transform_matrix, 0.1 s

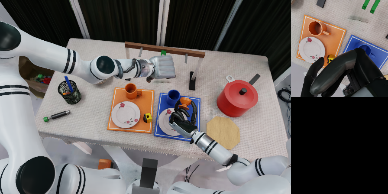R 369 -115 147, 97 -19 14, 23 83 -50, 48, tips -25 95 122, -41 134 137, -37 79 86, -44 88 62, -63 86 55. L 423 12 212, 6 14 -99, 40 -91 -10, 67, tips 8 84 128, 25 139 144, 24 83 82, 40 84 70, 57 81 61. Camera 5 1 834, 47 7 -88, 15 -99 0
right matrix: 0.023 0.235 0.972 0.369 -0.522 0.832 -0.189 -0.115 -0.853 -0.503 0.142 0.147; gripper: 0.048; thumb: -0.025 0.095 0.122; index: -0.041 0.134 0.137; middle: -0.037 0.079 0.086; ring: -0.044 0.088 0.062; little: -0.063 0.086 0.055
left matrix: 0.916 0.396 0.061 0.423 0.385 -0.913 0.136 0.012 0.110 -0.101 -0.989 0.212; gripper: 0.067; thumb: 0.008 0.084 0.128; index: 0.025 0.139 0.144; middle: 0.024 0.083 0.082; ring: 0.040 0.084 0.070; little: 0.057 0.081 0.061

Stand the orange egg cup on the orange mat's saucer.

right matrix: 0.132 0.246 0.960 0.378 -0.610 0.784 -0.116 -0.089 -0.781 -0.570 0.254 0.153; gripper: 0.000
left matrix: 0.919 0.391 0.050 0.420 0.382 -0.914 0.134 0.011 0.099 -0.104 -0.990 0.211; thumb: 0.008 0.085 0.127
